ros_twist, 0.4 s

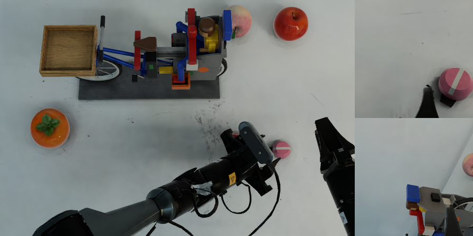R 331 -248 244, 96 24 -14, -7 -29 -95, 31. L 347 -187 59, 48 -70 -52, -83 -55 -3, 49. Camera 96 -8 934, 34 1 -94, 2 -100 0

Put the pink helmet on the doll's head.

right_twist: {linear: {x: 0.000, y: 0.000, z: 0.000}, angular: {x: 0.00, y: 0.00, z: 0.00}}
right_gripper: {position: 0.031}
left_twist: {linear: {x: -0.014, y: -0.008, z: -0.027}, angular: {x: -0.01, y: 0.01, z: -0.02}}
left_gripper: {position: 0.051}
